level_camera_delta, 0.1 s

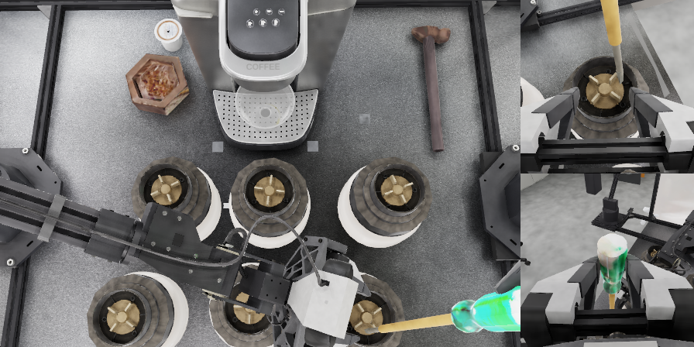R 170 325 2, -83 26 -49, -51 1 86, 24. L 114 640 -11, 79 57 -23, -28 1 -96, 51. Camera 805, -2 96 27, 100 2 0

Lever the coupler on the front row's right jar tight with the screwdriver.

R503504501500500500476 L498507501501500503499
